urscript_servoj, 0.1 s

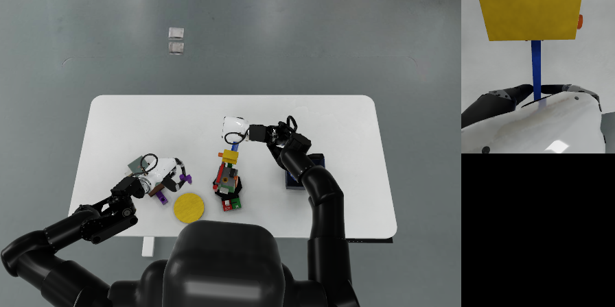R joints 83 -3 -21 33 -115 -11 29, 549 -52 131, 20 -4 -98, 28 96 1, 7, tips -20 121 198, -21 156 219, -32 110 174, -53 115 167, -72 125 156. L joints -43 48 -26 -113 73 1 34, 373 119 200, -9 -71 -70, 99 -11 -1, 12, tips 30 118 189, 33 168 199, 39 126 149, 60 131 142, 82 135 135. Camera 15 -40 1221, 40 1 -92, -2 -100 -2
servoj([1.4432, -0.0573, -0.3603, 0.5832, -2.0153, -0.1999, 0.4994]) # right
rq_move(236) # right
set_thumb([-0.020, 0.121, 0.198]) # right
set_index([-0.021, 0.156, 0.219]) # right
set_middle([-0.032, 0.110, 0.174]) # right
set_ring([-0.053, 0.115, 0.167]) # right
set_little([-0.072, 0.125, 0.156]) # right
servoj([-0.7442, 0.8386, -0.4572, -1.9673, 1.2728, 0.0191, 0.5937]) # left
rq_move(219) # left
set_thumb([0.030, 0.118, 0.189]) # left
set_index([0.033, 0.168, 0.199]) # left
set_middle([0.039, 0.126, 0.149]) # left
set_ring([0.060, 0.131, 0.142]) # left
set_little([0.082, 0.135, 0.135]) # left

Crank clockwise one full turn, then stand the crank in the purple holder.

rq_move(255) # right
servoj([-0.7235, 0.8804, -0.4159, -1.9886, 1.2756, 0.0900, 0.5899]) # left
rq_move(255) # left
